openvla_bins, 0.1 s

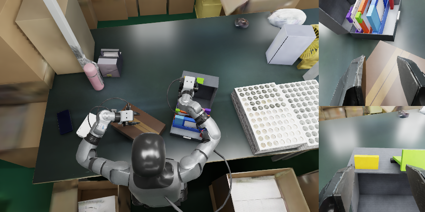R 162 -128 1017, 25 -67 70, 97 19 -16, 60. L -107 64 971, 83 8 55, 3 98 -19, 36. Camera 1120, -2 -47 -88

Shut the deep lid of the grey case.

127 128 130 127 127 129 191 128 128 128 128 128 128 116
